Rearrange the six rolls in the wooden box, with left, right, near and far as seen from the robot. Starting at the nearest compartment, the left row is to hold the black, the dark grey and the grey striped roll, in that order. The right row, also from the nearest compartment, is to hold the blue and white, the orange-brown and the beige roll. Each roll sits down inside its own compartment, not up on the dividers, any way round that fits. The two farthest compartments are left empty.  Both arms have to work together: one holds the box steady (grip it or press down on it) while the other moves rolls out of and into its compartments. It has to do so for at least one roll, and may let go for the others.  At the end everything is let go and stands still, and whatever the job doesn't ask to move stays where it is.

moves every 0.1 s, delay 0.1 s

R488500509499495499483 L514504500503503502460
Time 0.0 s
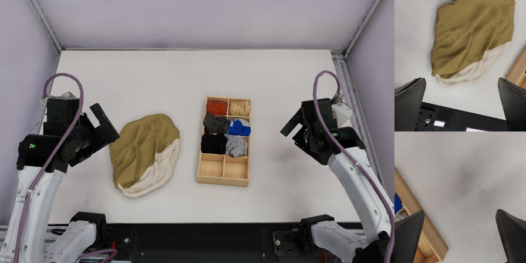C561 R573699358526578558577520439087 L431682349498576565585467542088

R475500517498490499483 L528508501505505505460
R463499526498486498488 L539511502507507507464
R470492524501488499500 L525505505508502506490
R470487527503488500500 L519501509511498506494
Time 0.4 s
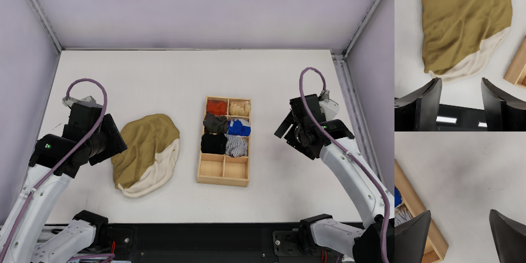C561 R566702361522581554582515445071 L442687347503577564591471530043

R469485528503487500500 L520502511512497506500
R460487533501484499500 L531506509512501508500
R467491526501487499500 L523503509510499506500
R467491525501487499500 L522503512511498506500
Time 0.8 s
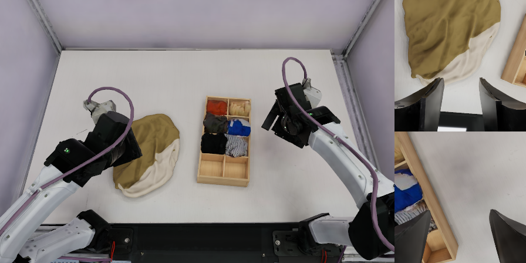C561 R557701368516581556588514455071 L452689347504572570594474521040

R467491525501486499500 L524503512512498506500
R460489530501484499500 L532506510513501507500
R467491524501486500500 L524502508512500505500
R467492522500486500500 L523501510512499504500
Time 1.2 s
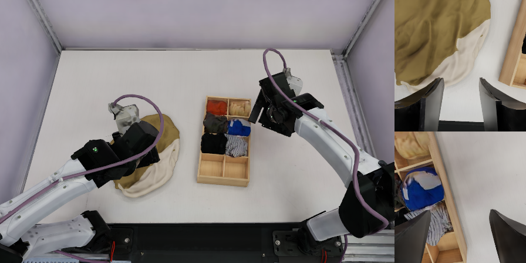C561 R548701375510582556593512466071 L462693348503568573597480514040

R466492524500485500500 L525501510513500505500
R458491529500483499500 L534504510514502506500
R467495520499486499500 L526503508511502505500
R475508513496489497500 L526502509512501505500
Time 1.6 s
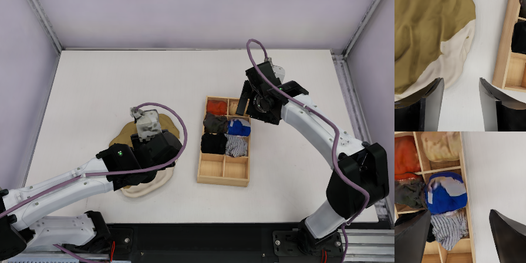C561 R538701382503583556597512478071 L472696348504563578599485507040

R481519509493491496500 L528500509513502505500
R481526511491491495500 L536503508514504507500
R484521508493493497500 L542505507514506507500
R489509502496495498500 L541502509515505507500
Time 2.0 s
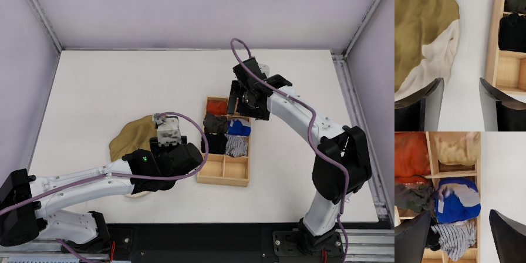C561 R533708386502587550599507484071 L482701349506558582600491500040

R494495500499496500500 L539498510515505506500
R494490501501497500500 L530492509513503504500
R494490501 L523492509511502501500
R495492500 L517491510510500499500
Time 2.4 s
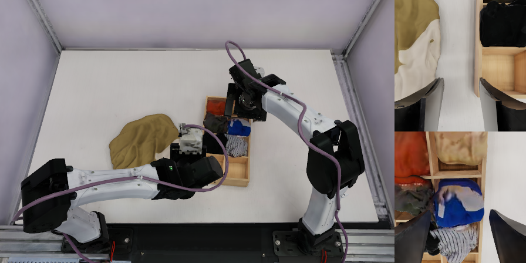C561 R532710386502588548599505487071 L492708349507552585600500492040

R496494500 L514495509509500499500
R498497499 L511500507508500500500
R499498499 L507501505507500501500
L504503504506500502500
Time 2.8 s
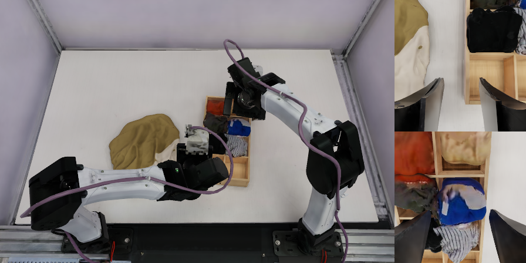C561 R531709386501588548599505488071 L497709350510549587599497490040

L501504504506499503500
L501504504505499503500
L500504503505499503500
L499503503505499503500
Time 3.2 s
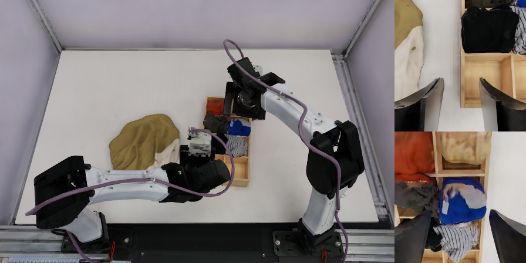C561 R531709386501588548599505488071 L498711351511548587599497489040

L498501502505499503500
L497498503505499503500
L497497503505499503500
L496497503504499504500
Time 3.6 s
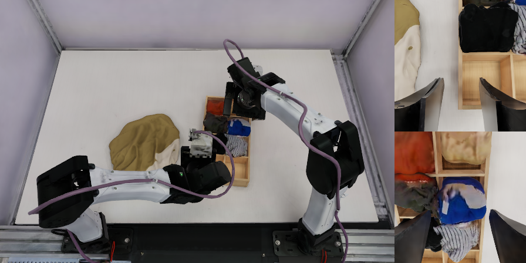C561 R531709386501588548599505488071 L499712351511547588599497489040

L495497502504498504500
L496497502503499503500
L497498501502499502500
L497498501
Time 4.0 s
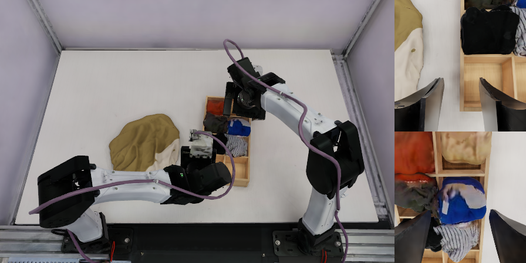C561 R531709386501588548599505488071 L498712351510545589599499490040

hold
hold
hold
hold
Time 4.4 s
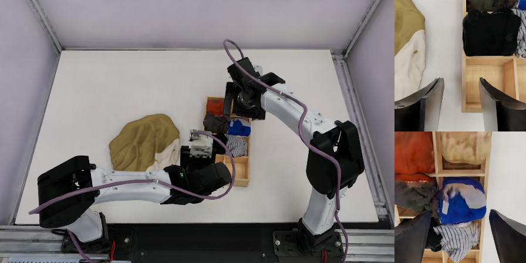C561 R531709386501588548599505488071 L498711351509544589600500490040

R500508501498500500500 L500509497500501500489
R500515501497500499500 L501515496500501499489
R499520501495500499500 L502520495500501498493
R500520501495500499500 L504515497500501497500
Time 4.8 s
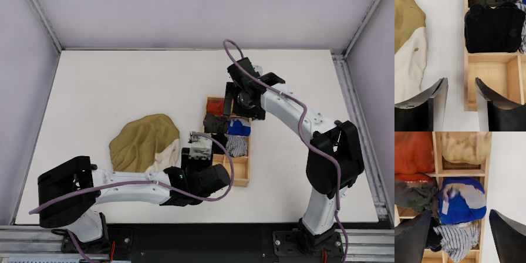C561 R531710386501588547599504488071 L497715350509545589599502489030

R499521501495500499500 L506510500500501496500
R499517501496500499500 L507506501500500495500
R500516501497501499500 L507507501500500496500
R500517501497501499500 L505509500
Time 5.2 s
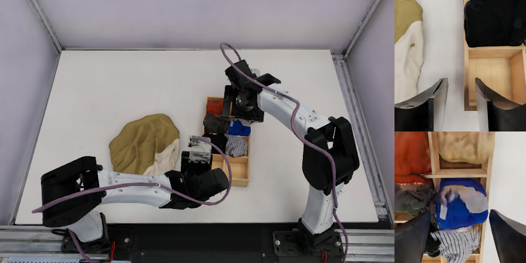C561 R530713386503590544599503488071 L497717350510544589599501489030

R499517502497500499500 L504510500
R499517501497500499500 L504509500
R500517501496501499500 L505507500500500497500
R500513500497501499500 L504505500500500497500
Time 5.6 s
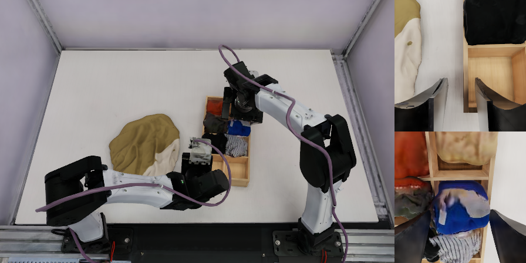C561 R530717386504591542599501488071 L497720350510544589599501489030

R500510500 L504503500
R500507501 L504502500
R500507501 L504502500
R500507501 L503502500
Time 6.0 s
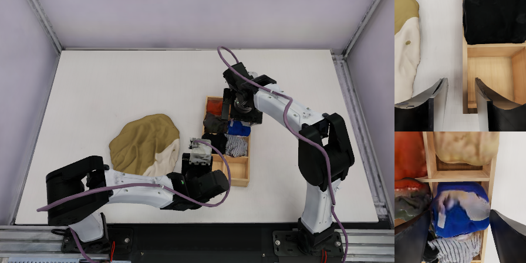C561 R530718386504591541599501488071 L497720350510544589599500489030

R500506500 L503502500
R500504500 L502502500
hold
hold
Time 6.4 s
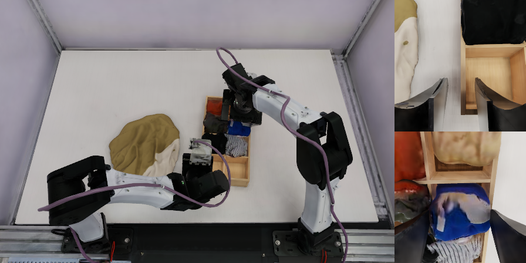C561 R530719386505592540599500488071 L498721350510544589599499489030

hold
hold
R500500500500500501460 L500500499499500500470
R500500500500500500460 L500500499499500500470
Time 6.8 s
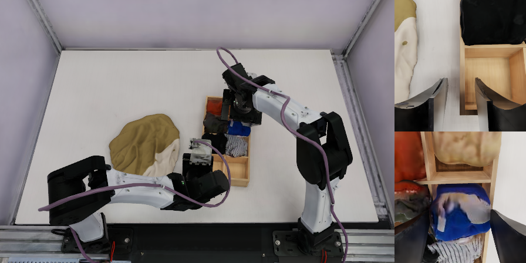C561 R530719386504592540599501488065 L498721350510544589599499489025

R500500500500500500460 L500500499499500500481
R501500500500500500460 L500500499499500500495
R501500500500500500460 L500500499499500500494
R501500500500500500460 L500500499499500500494
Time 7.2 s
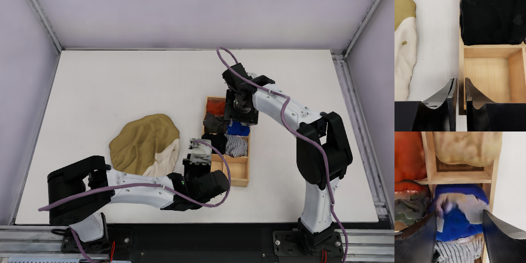C561 R530719386504592540599501488050 L498721350511544589599499489006

R502485498504500502490
R503471496507500503490
R503469496508500504490
R504457494511500505490
R505453492512500505490
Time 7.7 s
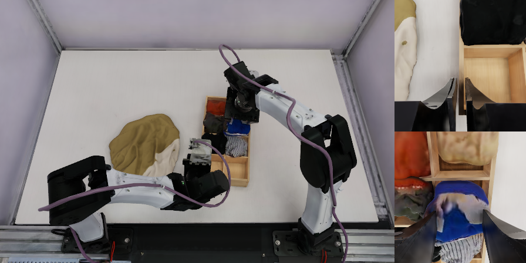C561 R530712386501589545599505488050 L498721350511544589599499489006

R505463492509500504490
R506461491509500504490
R507461490510500504490
R506469490508500503490
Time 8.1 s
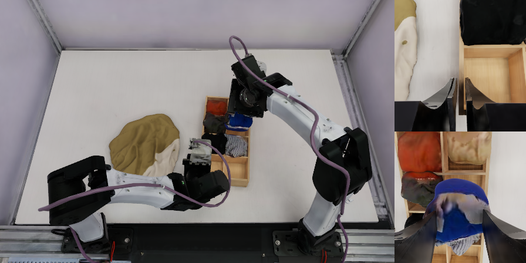C561 R530702385497584554599511489050 L498721350510544589599499489006

R507464486509500503490
R506462483509500504490
R506470483507500503490
R504481471504500502490
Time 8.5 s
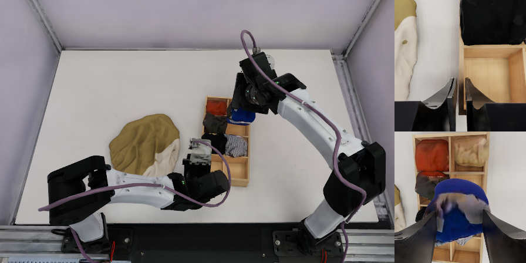C561 R531690383492579561598517490050 L498721350510544589599499489006

R501495460
R499505451499500501490
R500508448498500501490
R502507451
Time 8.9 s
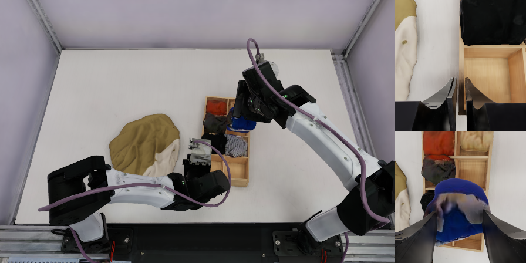C561 R529688370488577562598521493050 L498721350510544589599499489006

R503508452499503500490
R504508466499503499490
R504512466498503499490
R505515465497504499490
